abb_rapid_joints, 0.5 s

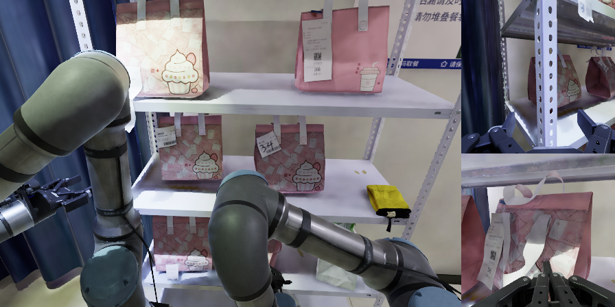R joints 2 -156 -132 -73 -13 180, 383 11 118, 97 26 0, 26 -97 -1, 1. L joints 24 -86 -130 -144 49 179, 250 534 517, 91 -42 0, -42 -91 0, 88. Camera -349 10 966, 87 14 -47, 16 -99 0
T_ROB_R: MoveAbsJ [2.0,-156.2,-131.6,-72.7,-13.0,180.3], vmax, fine, tool0;
T_ROB_R: g_MoveTo 0.5;
T_ROB_L: MoveAbsJ [23.9,-85.6,-129.7,-144.4,48.6,179.4], vmax, fine, tool0;
T_ROB_L: g_MoveTo 87.6;

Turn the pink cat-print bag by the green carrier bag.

T_ROB_R: MoveAbsJ [-3.2,-156.7,-133.1,-70.5,-18.3,180.1], vmax, fine, tool0;
T_ROB_R: g_MoveTo 0.1;
